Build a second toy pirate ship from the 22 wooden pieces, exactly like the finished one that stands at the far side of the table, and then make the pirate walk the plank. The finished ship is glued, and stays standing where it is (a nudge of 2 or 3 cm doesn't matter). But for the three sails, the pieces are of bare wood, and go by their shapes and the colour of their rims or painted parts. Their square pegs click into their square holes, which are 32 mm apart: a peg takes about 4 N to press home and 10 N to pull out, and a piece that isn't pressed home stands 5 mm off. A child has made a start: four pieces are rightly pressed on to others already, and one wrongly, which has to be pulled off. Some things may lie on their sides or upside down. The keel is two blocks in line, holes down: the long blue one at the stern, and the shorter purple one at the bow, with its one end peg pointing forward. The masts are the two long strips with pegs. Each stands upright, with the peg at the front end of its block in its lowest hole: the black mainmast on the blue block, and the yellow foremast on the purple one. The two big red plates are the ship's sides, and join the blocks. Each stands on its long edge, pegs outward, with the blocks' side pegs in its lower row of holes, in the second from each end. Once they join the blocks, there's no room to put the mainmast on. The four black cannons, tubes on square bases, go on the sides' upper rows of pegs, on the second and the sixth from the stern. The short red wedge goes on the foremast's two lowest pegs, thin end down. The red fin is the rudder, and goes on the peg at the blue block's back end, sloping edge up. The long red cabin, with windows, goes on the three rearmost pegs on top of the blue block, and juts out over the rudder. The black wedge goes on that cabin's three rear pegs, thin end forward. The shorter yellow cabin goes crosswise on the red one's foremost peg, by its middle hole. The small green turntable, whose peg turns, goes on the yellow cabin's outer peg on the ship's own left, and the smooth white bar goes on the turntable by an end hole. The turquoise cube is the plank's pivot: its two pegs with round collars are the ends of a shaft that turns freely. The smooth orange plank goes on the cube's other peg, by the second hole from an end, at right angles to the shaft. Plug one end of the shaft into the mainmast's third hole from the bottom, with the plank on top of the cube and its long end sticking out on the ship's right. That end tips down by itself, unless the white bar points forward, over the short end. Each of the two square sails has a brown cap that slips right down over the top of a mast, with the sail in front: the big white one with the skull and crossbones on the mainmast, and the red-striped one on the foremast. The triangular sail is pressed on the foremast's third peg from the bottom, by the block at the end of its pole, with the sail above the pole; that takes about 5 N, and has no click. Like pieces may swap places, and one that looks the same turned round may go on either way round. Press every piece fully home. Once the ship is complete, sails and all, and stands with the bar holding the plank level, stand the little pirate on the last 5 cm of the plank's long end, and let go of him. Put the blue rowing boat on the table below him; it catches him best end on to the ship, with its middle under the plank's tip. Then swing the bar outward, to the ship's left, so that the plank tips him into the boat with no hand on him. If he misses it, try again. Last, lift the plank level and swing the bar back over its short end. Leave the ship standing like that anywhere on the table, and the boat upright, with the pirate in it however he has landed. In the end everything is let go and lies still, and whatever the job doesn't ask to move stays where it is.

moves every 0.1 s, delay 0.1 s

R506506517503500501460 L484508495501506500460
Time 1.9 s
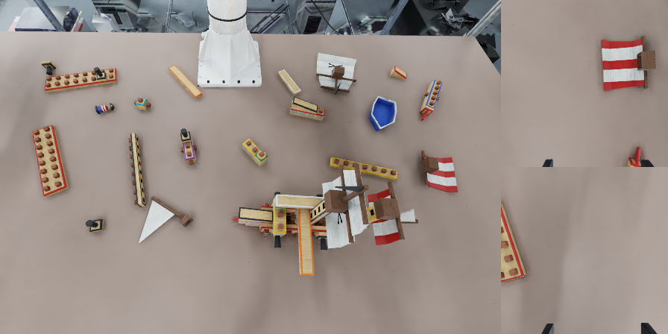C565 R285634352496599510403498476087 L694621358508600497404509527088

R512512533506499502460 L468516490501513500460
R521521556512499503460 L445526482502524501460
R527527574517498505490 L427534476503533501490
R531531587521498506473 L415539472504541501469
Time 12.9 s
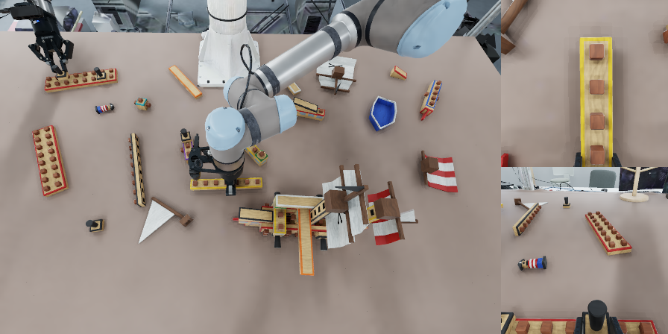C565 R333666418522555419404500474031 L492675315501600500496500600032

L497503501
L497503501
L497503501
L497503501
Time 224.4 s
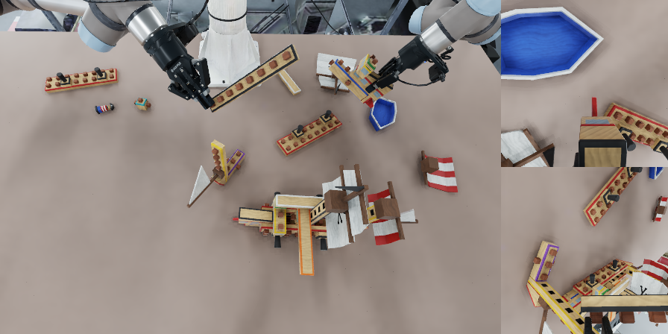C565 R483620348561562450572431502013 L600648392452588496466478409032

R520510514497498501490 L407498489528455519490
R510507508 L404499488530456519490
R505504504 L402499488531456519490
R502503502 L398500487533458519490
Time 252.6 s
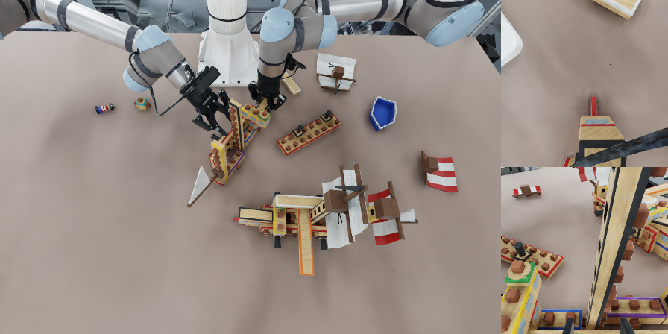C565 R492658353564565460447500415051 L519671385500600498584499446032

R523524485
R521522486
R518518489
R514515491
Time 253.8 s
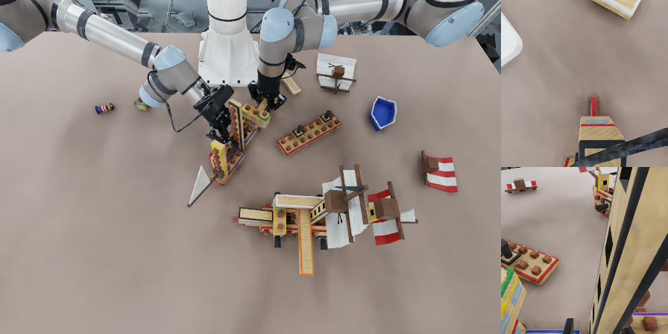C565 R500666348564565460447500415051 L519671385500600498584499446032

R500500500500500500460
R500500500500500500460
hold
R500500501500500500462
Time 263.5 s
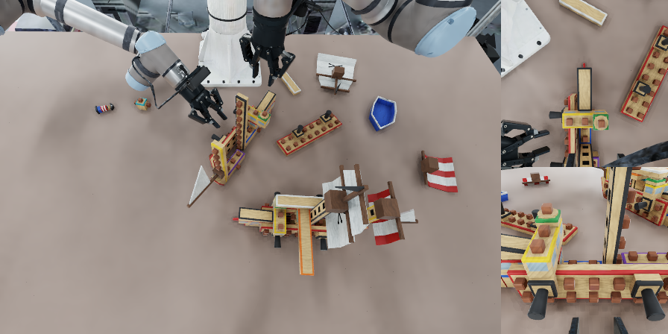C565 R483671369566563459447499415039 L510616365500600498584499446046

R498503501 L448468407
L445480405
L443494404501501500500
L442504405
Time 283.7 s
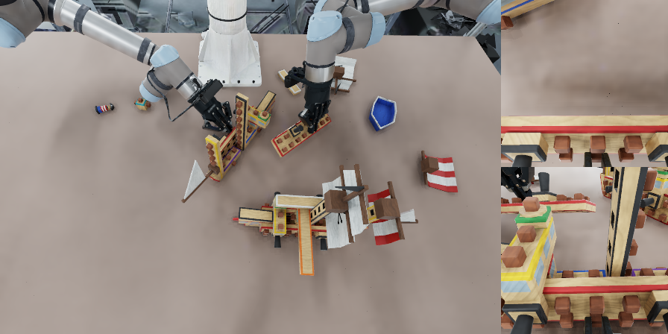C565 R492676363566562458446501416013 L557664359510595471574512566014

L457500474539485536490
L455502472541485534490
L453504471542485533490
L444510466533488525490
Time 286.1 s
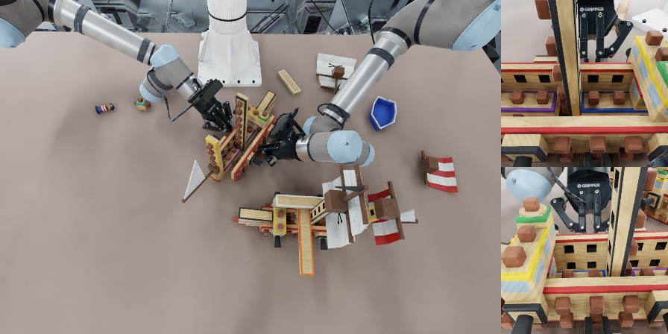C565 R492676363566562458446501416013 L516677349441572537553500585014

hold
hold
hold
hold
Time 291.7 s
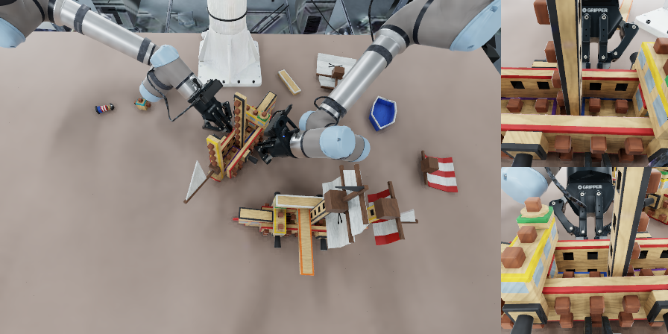C565 R492676363566562458446501416013 L513677350443574536552498585014

L500500499
L500500500
hold
L499500500
hold
L498500501
L498500502
L497500502
L497500502
L497500502
L497500502
L497500502
L497500502
L498500502
L498500501
L498500501
L498500501
L498500501
L498500501
L500500500
L501500500
L502500499
L503500498
L504499498
L504499497500499499490
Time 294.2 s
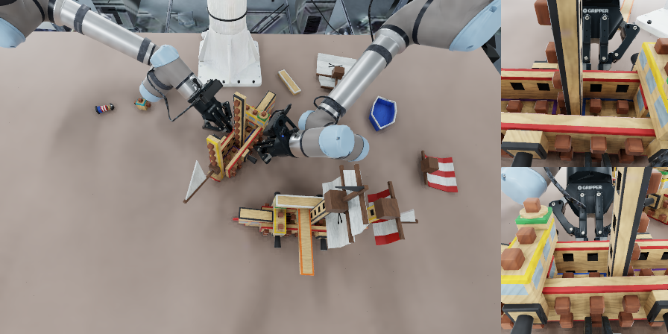C565 R492676363566562458446501416013 L512677350443574536552498586014

L503499498
L503500498500498499490
L502500498501496499490
L502500499501497499490
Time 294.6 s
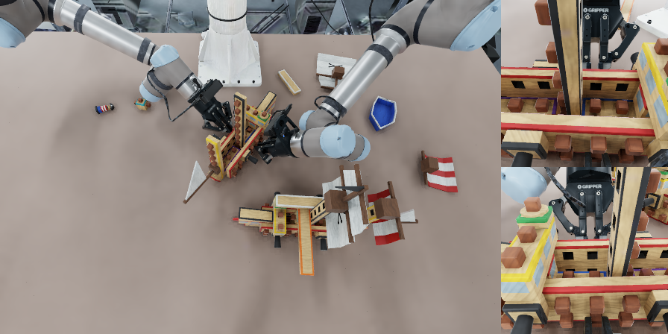C565 R492676363566562458446501416013 L513677350443574536551498586014

hold
L500500500
hold
hold
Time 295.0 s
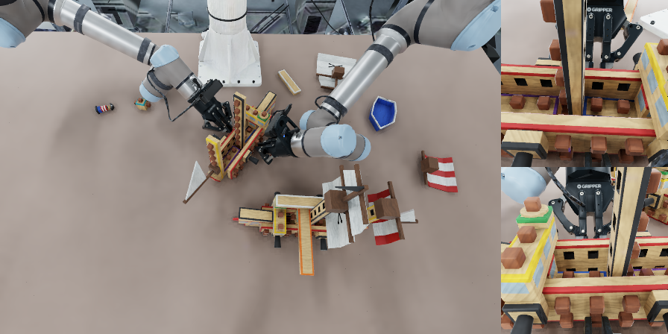C565 R492676363566562458446501416013 L513677350443574535549497587014

L499500501
hold
L498500501
L498500501
L497500502
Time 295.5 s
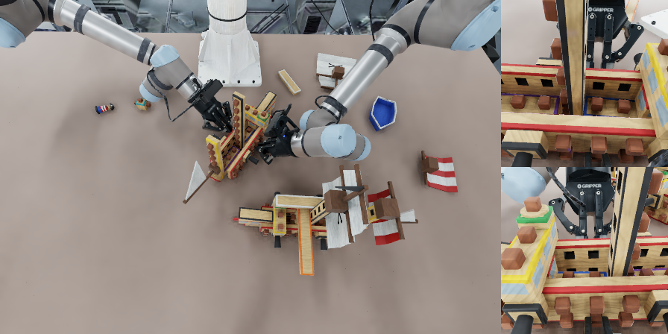C565 R492676363566562458446501416013 L513677350443574535549497587014

L497500502
L497500502
L497500502
L497500502
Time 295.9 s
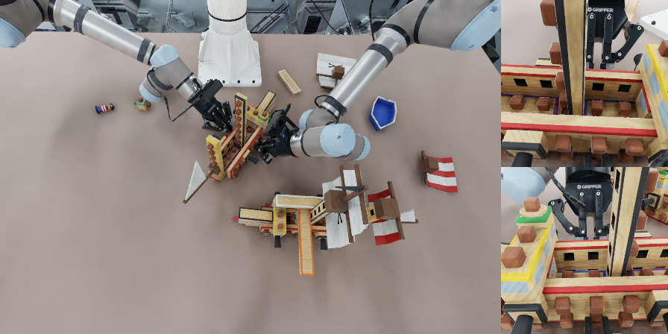C565 R492676363566562458446501416013 L513677350443574535549496587014

L496500502
L497500501
L498500501
hold
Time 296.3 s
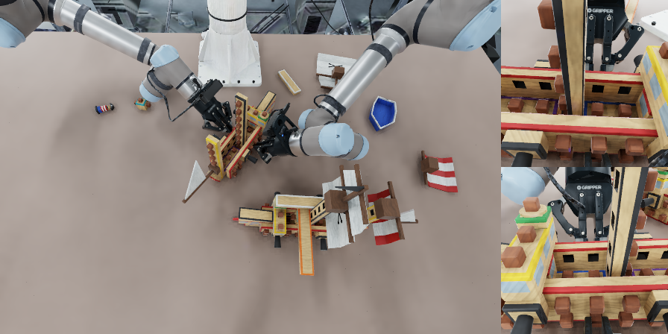C565 R492676363566562458446501416013 L512677351443574535549497587014

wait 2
L499499500500501500490
L499500500500502500490
L498500500
L497500501
L497500501
L496500502
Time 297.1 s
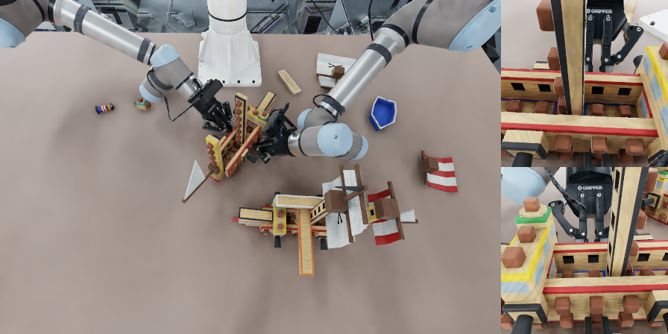C565 R492676363566562458446501416013 L511677351444574536550497586014

L496500502
L495500503
L496499502
L496499502
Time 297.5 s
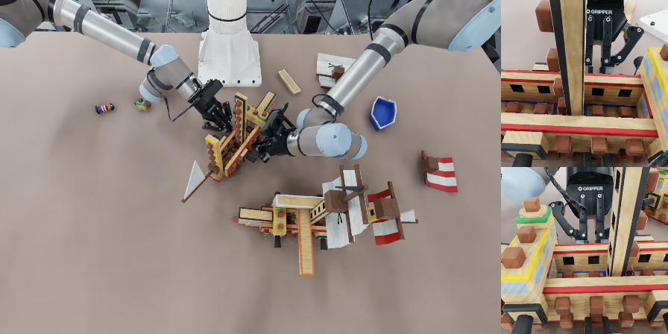C565 R492676363566562458446501416013 L511677351444574536550497586014

L497499502
L497499502
L497500502
L497500502
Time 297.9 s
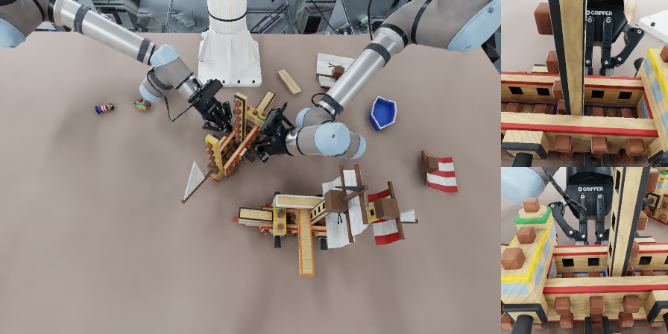C565 R492676363566562458446501416013 L510677352444575536550496586014

L497500501
L497500502
L497500502
L496499502
L496499502
L496499502
L497500502
L500500500
hold
hold
hold
hold
hold
hold
L500500500
L501500500
hold
hold
L501500499
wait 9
L502500499
L502500499
L502500499
L502500499
L503500498
L503500498
L503500498
L503500498
L503500498
L502500498
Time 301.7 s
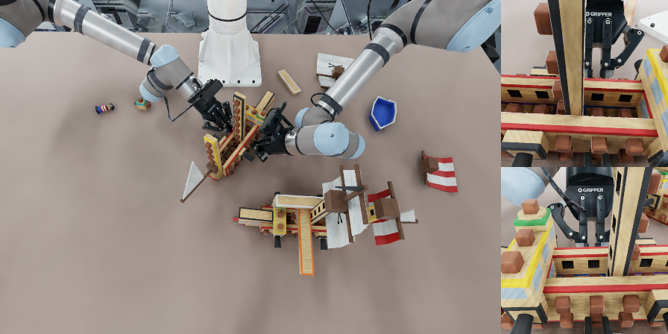C565 R493676363566562458446501416013 L510677352444574536551497586014

L502500498
L500500500
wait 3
R500500500500500500514 L500500500500500500514
R500500500500500500509 L500500500500500500509
R500500500500500500509 L500500500500500500509
R500500500500500500509 L500500500500500500509
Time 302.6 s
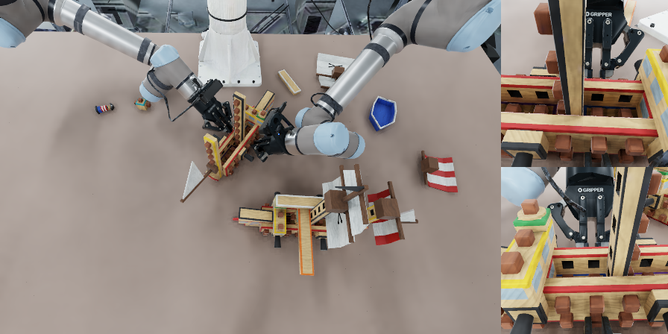C565 R492676363566562458446501416019 L510677352444574536551497586014

L500500500500500500509
hold
hold
hold
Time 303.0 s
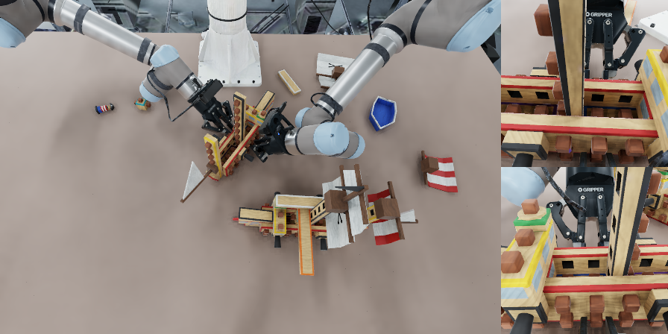C565 R492676363566562458446501416022 L510677352444574536551497586022

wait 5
R490491506 L508490495
R480482513 L517479490
R469472521500500501500 L526467484499500500500
R461466528501501502500 L533458480497501500500
R451468543503503504500 L543450492492503498500
R443472557505505506500 L552443505486506497500
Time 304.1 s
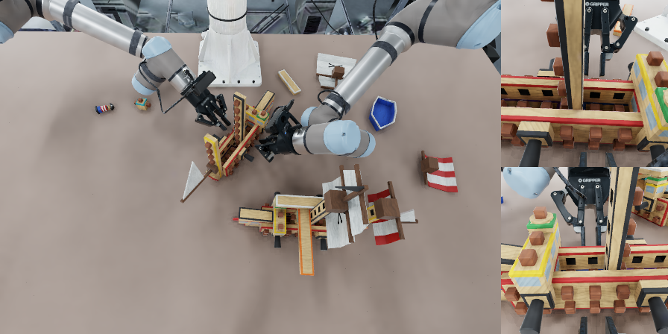C565 R485670368565563458445501416022 L516669349444575535551497586022

R437479570507508508500 L557448530483509496500
R434484578509510509500 L560455550481511495500
R433489583510511511500 L558470569483515495500
R433493586510512511500 L556482582486517495500
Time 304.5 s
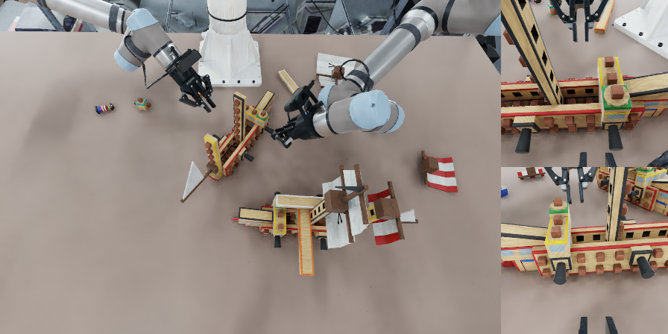C565 R470665386558570458440502420022 L529657356449581528557507581022

R433495588510513512500 L552496590492520496500
R434497589509513512500 L549507593497522497500
R435498589508513512500 L545518594503523499500
R436499589508513511500 L543526594509524500500
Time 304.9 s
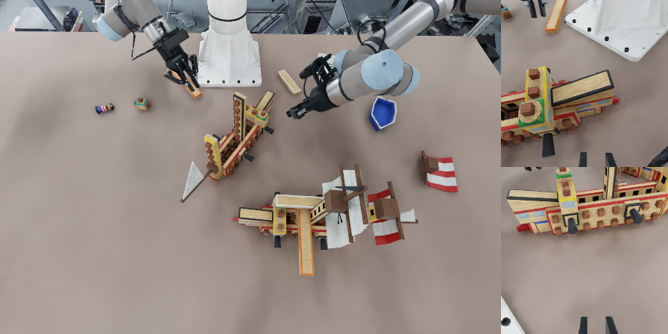C565 R454665407546579459431502428022 L542657378457585531571510570022

R444499578506511509500 L540534592514523502500
R451499568505509507500 L538540590519522503500
R466499547503506505500 L532540578519519504500
R478499530502503503500 L528538566518516504500
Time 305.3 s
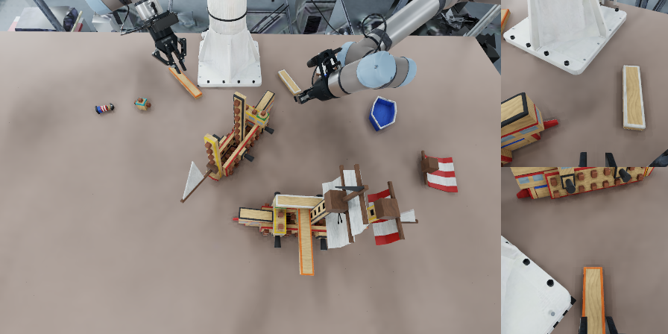C565 R442665424537584459425501434022 L550664397463580547581504558022

R488499516 L519527546513511503500
R494499508 L512518529508507502500
R497500503 L507510515504503501500
L503505507
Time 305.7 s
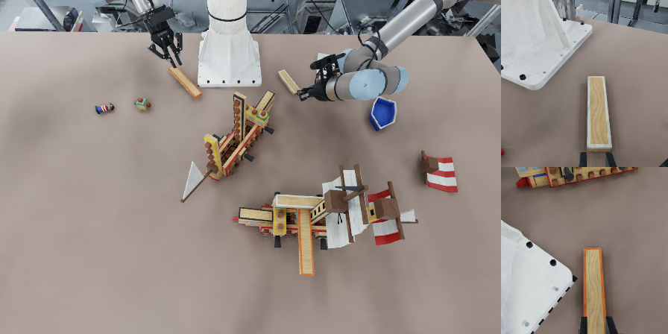C565 R438665430534585460424500435022 L556672410466572560587500549022

L502502503
hold
hold
hold
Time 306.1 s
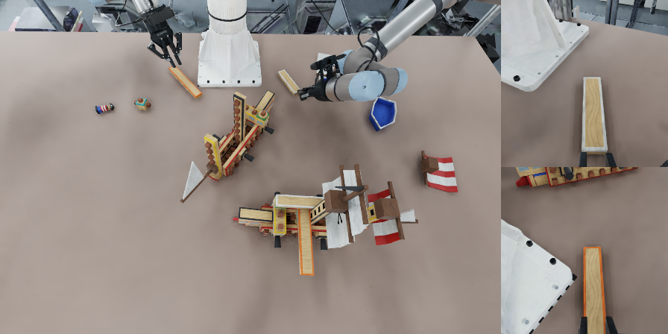C565 R437665430534585460424500435022 L556673411466572561587500549022

hold
hold
R508508491499500500525 L494500509500500500525
R516517482499500500525 L489501519500500500525
R520524478500500500525 L486507524500500500525
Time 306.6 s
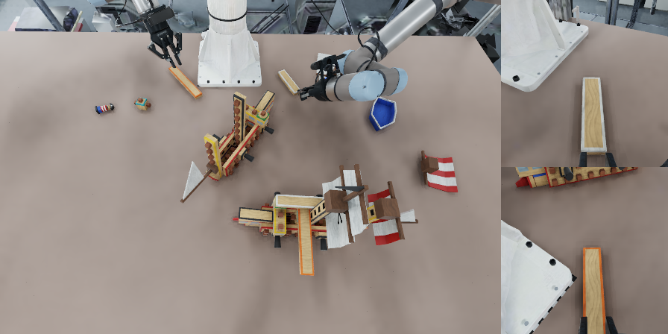C565 R438666429534585459424500435022 L556673412466572561587500549022

R522529475500500500525 L485513526500500500525
R519530478500500500512 L487515522500500500516
R517529481 L490515517
R513525485 L492511511
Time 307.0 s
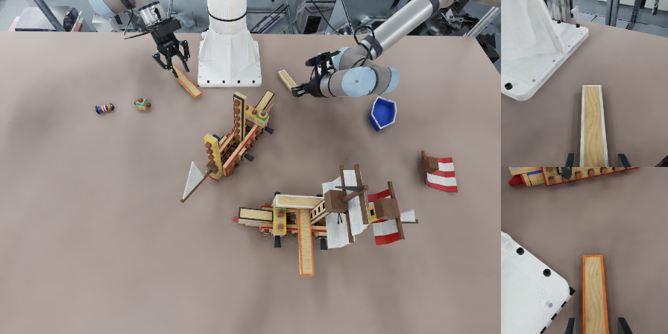C565 R443672423534585459424500435047 L553676418467572561587499549048

R510521489 L495507506
R507514493 L497504503
R504509496 L498502501
R502505498
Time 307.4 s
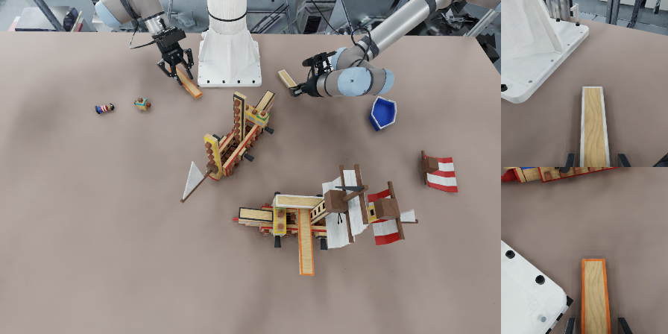C565 R445677420534584459424500435047 L552677420467572561587499549048

R501503500
R501502500
hold
hold
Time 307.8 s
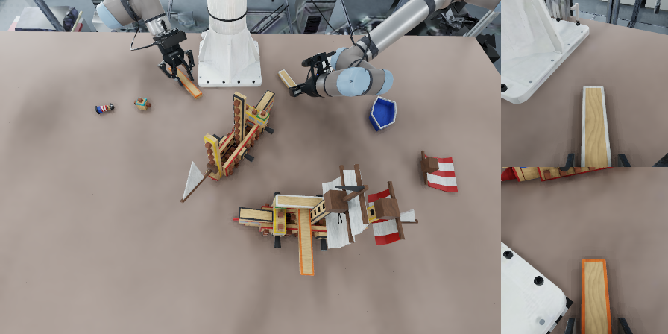C565 R446677420534585459424500435047 L551678420466572561587500549048

hold
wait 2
R499500500500500500460
R499500500500500500460
R499500500500500500460
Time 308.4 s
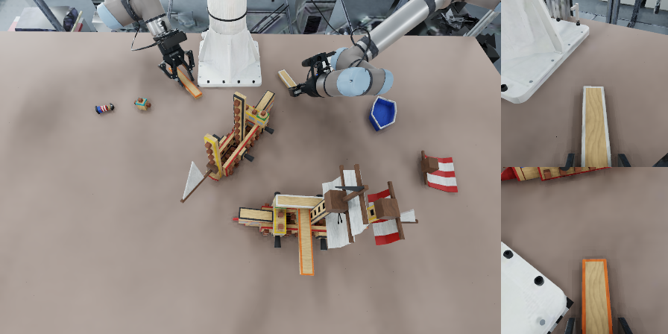C565 R446678420534585459424500435047 L551677420467572561587500549048

hold
R499500500500500500466
R499500500500500500469
R500500500500500500469
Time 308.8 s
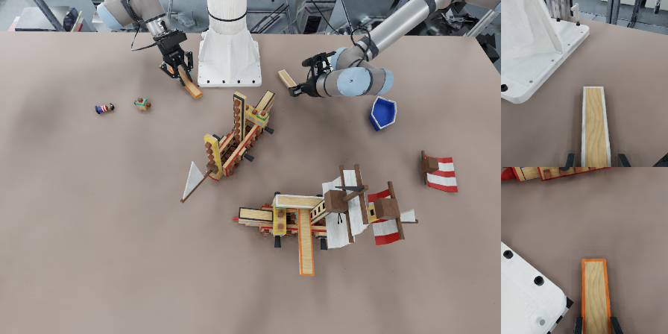C565 R446678420534585459424500435031 L551677420466572561587500549048

R500500500500500500469
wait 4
R500487500
R500475500
R492462497501505500490
R484453493502510501490
R463453484503522502490
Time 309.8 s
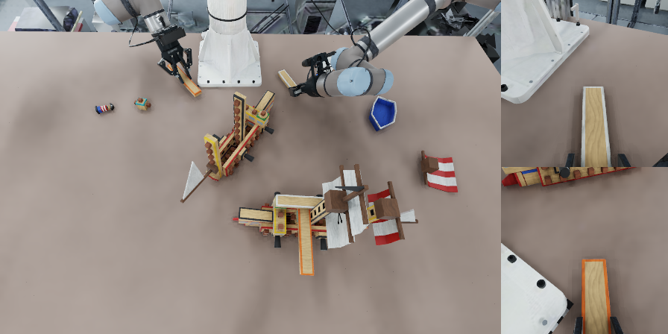C565 R445671420533585459423500437031 L551677420466572561587500549048

R445455476505533502490
R431462470504542502490
R423467467503547502490
R417473464500550501490
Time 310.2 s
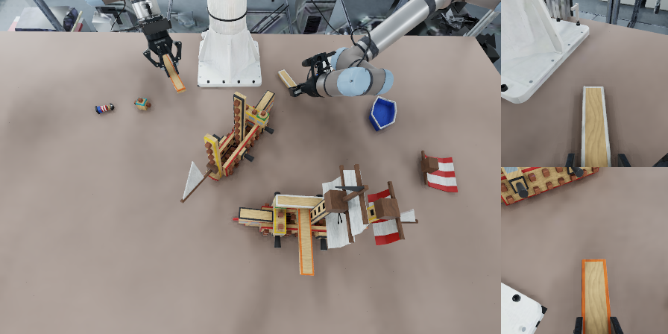C565 R433662415522587455410500456031 L551677420466572561587500549048

R414477462497551500490
R417487463495547500490
R422497466494543499490
R443511475495531499490
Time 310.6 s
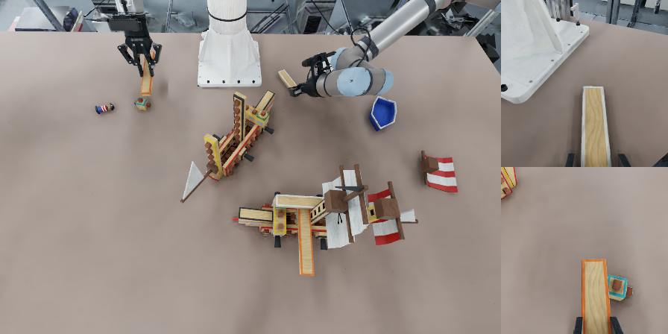C565 R413657407501587450400499496031 L551677420466572561587500549048

R462522483496520499490
R479521490498511500490
R489517495499506500490
R495510497
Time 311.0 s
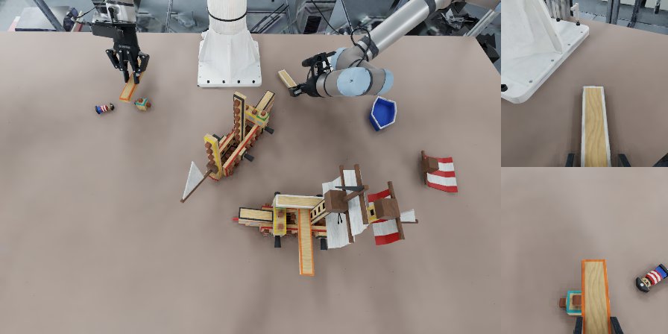C565 R402661402491585448401500517031 L551677420466572561587500549048

R499505499
R500502499
hold
hold
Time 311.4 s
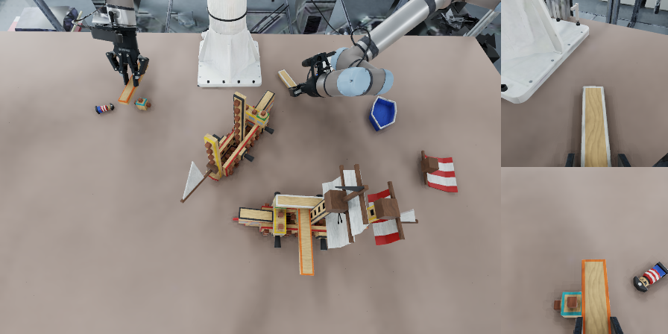C565 R402663401490585448402500518031 L551677420466572561587500549048

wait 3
R501500500
R502500500
R503500500
R503500500
R503501500
R503501499
R503501499
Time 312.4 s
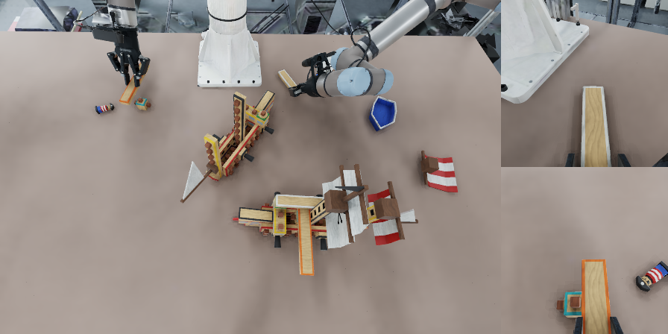C565 R403663401491585448402500519031 L551677420466572561587500549048

R503500499
R503500499
R503500499
R503500499
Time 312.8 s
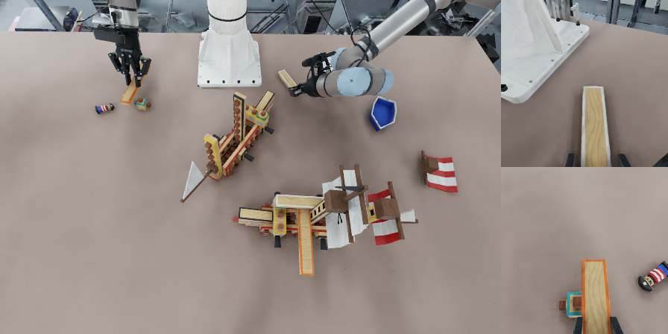C565 R404663401491585448402500519031 L551677420466572561587500549048

R503500500
R503500500
R502501500
R502501499
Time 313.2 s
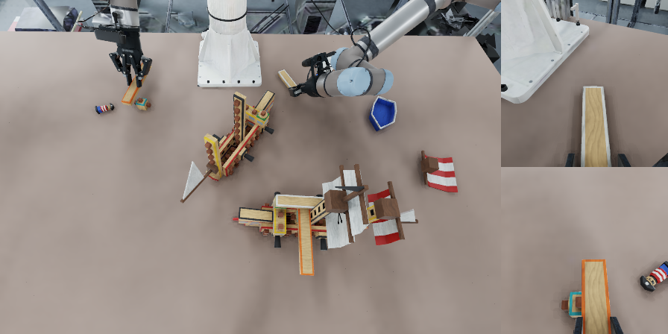C565 R404663401491585448402500519031 L551677420466572561587500549048

R503501499
R503500499
R503500499
R503500499
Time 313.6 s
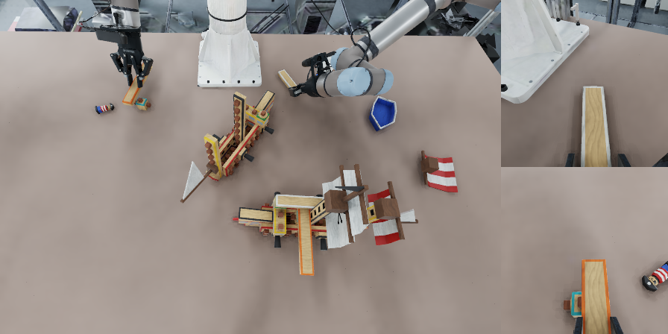C565 R405663401491585448402500519031 L551677420466572561587500549048

R503500499
R503500500
R503500500
R503501500
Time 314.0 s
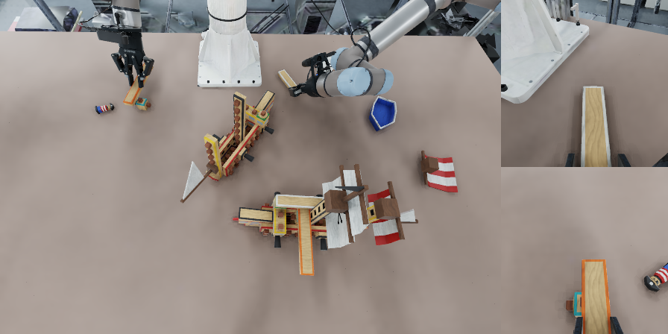C565 R406663401491585448402500519031 L551677420467572561587500549048

R503501499
R503501499
R503500499
R503500499
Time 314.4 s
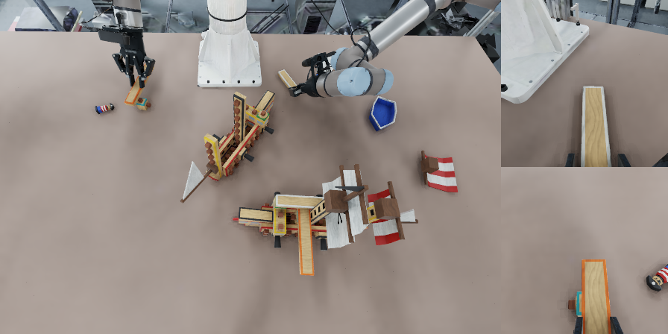C565 R407663401491585448402500519031 L551677420466572561587500549048

R502500499
R502500499
R503501500
R503501500
